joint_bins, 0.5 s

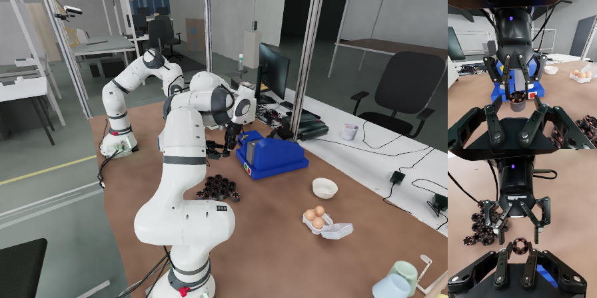R joints 60 37 -22 -87 30 110 -132, 437 -26 144, -28 9 -95, 32 95 0, 44. L joints -8 53 -60 -126 143 96 -132, 424 -25 139, 91 -30 -28, -31 -95 0, 81. Camera -126 -927 853, 43 71 -55, 86 -52 0

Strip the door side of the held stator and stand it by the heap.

128 128 128 127 128 129 129 10 146 119 116 103 108 104 114 234
